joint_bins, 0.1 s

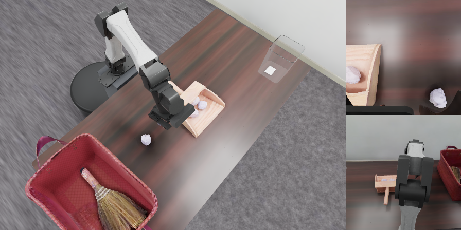R joints -11 106 89 -54 -3 -9, 375 -70 106, 32 -1 -95, -3 -100 0, 58. Camera 676 -361 959, -30 34 -89, 74 67 1

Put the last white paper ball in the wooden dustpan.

120 126 125 131 124 121 199
